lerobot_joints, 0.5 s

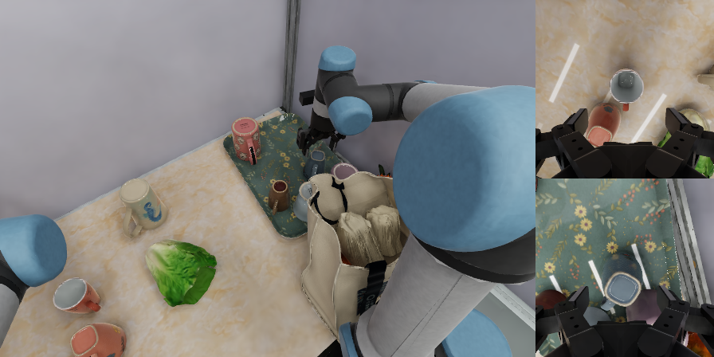R joints -210 -77 110 -123 -90 -11, 519 -456 121, 0 0 -100, -34 -94 0, 75. L joints -200 -82 100 -109 -90 -50, 548 251 217, 0 0 -100, 51 -86 0, 85. Camera 150 1 757, 48 -35 -81, -60 -80 0
{"right_j1.pos": -210.4, "right_j2.pos": -77.2, "right_j3.pos": 110.3, "right_j4.pos": -123.4, "right_j5.pos": -90.1, "right_j6.pos": -10.8, "right_grip.pos": 88, "left_j1.pos": -199.5, "left_j2.pos": -81.8, "left_j3.pos": 100.1, "left_j4.pos": -108.5, "left_j5.pos": -90.2, "left_j6.pos": -50.2, "left_grip.pos": 100}

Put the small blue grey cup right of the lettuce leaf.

{"right_j1.pos": -210.5, "right_j2.pos": -76.4, "right_j3.pos": 111.3, "right_j4.pos": -125.1, "right_j5.pos": -90.1, "right_j6.pos": -10.8, "right_grip.pos": 88, "left_j1.pos": -199.5, "left_j2.pos": -81.8, "left_j3.pos": 100.1, "left_j4.pos": -108.5, "left_j5.pos": -90.2, "left_j6.pos": -50.2, "left_grip.pos": 100}
